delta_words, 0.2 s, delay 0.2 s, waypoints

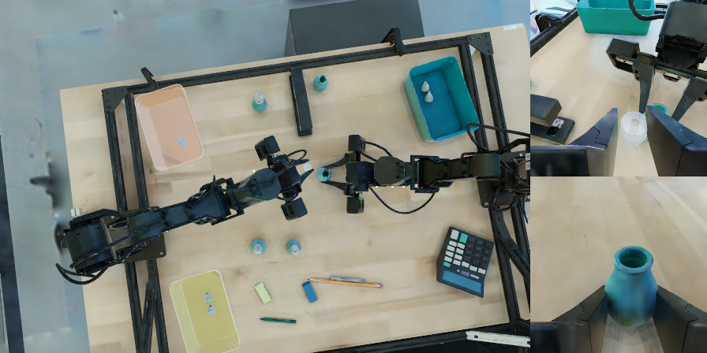R 153 984 66, -88 47 3, 4 0 100, 28. L 91 902 76, 81 46 36, 40 2 -92, 19. Camera 1009, 0 100 6, 100 0 0

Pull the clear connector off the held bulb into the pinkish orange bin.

R left 2 up 5 tipaway 0 close 13 L left 63 down 1 away 14 tipnear 3 ccw 9 tipleft 6 close 13
